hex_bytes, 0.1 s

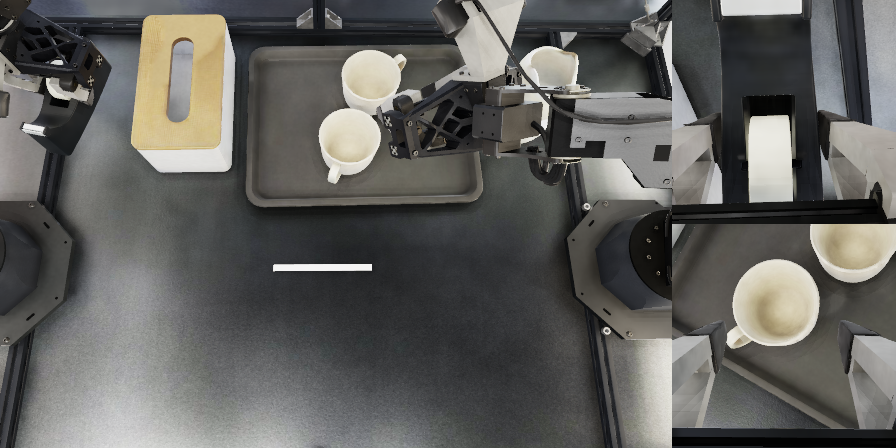R 93 479 287, -45 73 51, 85 17 50, 61. L -353 573 349, 0 100 -2, -98 0 20, 51. Camera 691, 2 96 28, 100 -2 0

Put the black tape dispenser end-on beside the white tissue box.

80080080080080080000075F80885B8027FF78ED50
